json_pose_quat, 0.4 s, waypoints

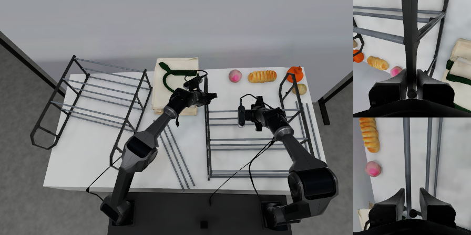R 413 -256 184, 48 0 -88, -88 0 -48, 24. L 479 -54 179, 36 -44 -82, 0 88 -47, 13. Camera 18 7 1084, 38 8 -92, 2 -100 -8
{"right": {"position": [0.413, -0.256, 0.184], "rotation": [0.177, -0.685, 0.684, -0.177], "gripper": 0.024}, "left": {"position": [0.479, -0.054, 0.179], "rotation": [0.176, -0.042, 0.954, -0.240], "gripper": 0.013}}

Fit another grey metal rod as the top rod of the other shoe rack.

{"right": {"position": [0.411, -0.255, 0.188], "rotation": [0.180, -0.685, 0.682, -0.181], "gripper": 0.025}, "left": {"gripper": 0.000}}
